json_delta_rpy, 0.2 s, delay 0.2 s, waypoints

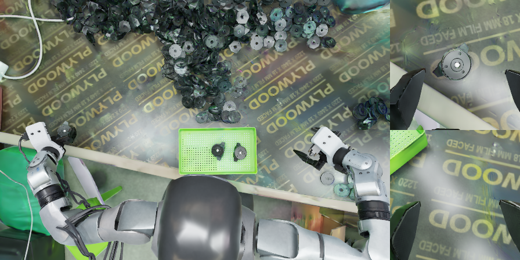R 220 -263 103, 35 52 -78, 82 -57 -1, 75. L 159 483 58, 57 25 -78, 43 -90 3, 81. Camera 144 13 851, 10 6 -99, 12 -99 -5

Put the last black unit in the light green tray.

{"right": {"position": {"x": -0.4, "y": 0.1, "z": -0.3}, "rotation": {"roll": -0.3, "pitch": 0.2, "yaw": -0.5}, "grip": 0.93}, "left": {"position": {"x": -3.0, "y": 3.3, "z": 0.5}, "rotation": {"roll": 0.6, "pitch": 0.7, "yaw": 0.3}, "grip": 1.00}}
